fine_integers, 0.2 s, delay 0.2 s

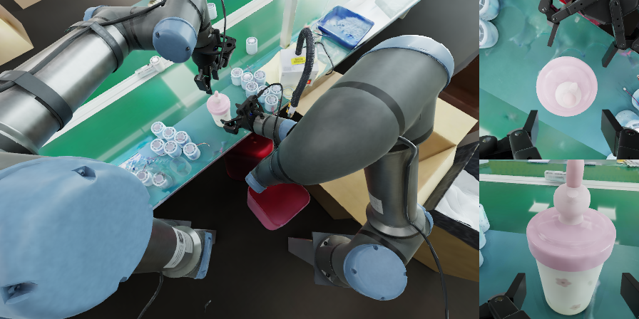R 503 109 99, 51 75 -43, 83 -56 0, 87. L 534 155 224, 0 0 -100, -97 23 0, 61. Camera 67 -17 751, 34 10 -93, 8 -99 -7
50330,10908,9914,-20323,-10772,-12885,8698,53430,15508,22445,19521,-24597,-84,6072

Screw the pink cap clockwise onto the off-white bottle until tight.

done
